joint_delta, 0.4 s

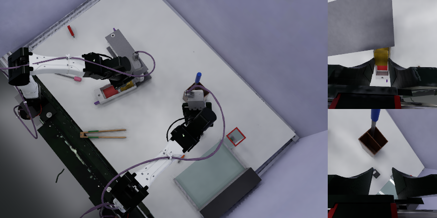R joints 2 104 86 -26 -20 -41, 487 -243 161, 65 38 -65, 68 -67 29, 58. L joints -32 103 77 -38 -8 -16, 346 98 86, 45 -13 -89, -26 -97 1, 40. Camera 199 -348 1356, 15 18 -97, 75 -66 0

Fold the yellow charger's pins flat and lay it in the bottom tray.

R428614670176351248501 L497503504502491499480
